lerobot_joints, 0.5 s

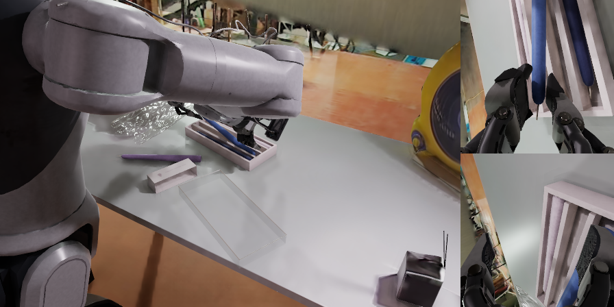R joints -11 -68 -19 -78 115 -5 -61, 559 -133 76, 69 -16 -71, -71 3 -70, 89. L joints 34 -71 -34 -36 133 -22 51, 544 84 74, 24 -81 -53, -68 25 -69, 13. Camera -254 -623 665, 66 49 -57, 60 -80 0
{"right_j1.pos": -11.1, "right_j2.pos": -67.6, "right_j3.pos": -19.2, "right_j4.pos": -78.0, "right_j5.pos": 114.9, "right_j6.pos": -5.2, "right_j7.pos": -60.9, "right_grip.pos": 74, "left_j1.pos": 33.9, "left_j2.pos": -71.2, "left_j3.pos": -34.0, "left_j4.pos": -36.3, "left_j5.pos": 133.0, "left_j6.pos": -21.6, "left_j7.pos": 51.3, "left_grip.pos": 10}

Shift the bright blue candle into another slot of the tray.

{"right_j1.pos": -12.8, "right_j2.pos": -68.7, "right_j3.pos": -12.3, "right_j4.pos": -78.9, "right_j5.pos": 126.1, "right_j6.pos": -1.1, "right_j7.pos": -56.5, "right_grip.pos": 34, "left_j1.pos": 34.1, "left_j2.pos": -71.0, "left_j3.pos": -34.0, "left_j4.pos": -36.7, "left_j5.pos": 133.0, "left_j6.pos": -21.7, "left_j7.pos": 51.2, "left_grip.pos": 6}
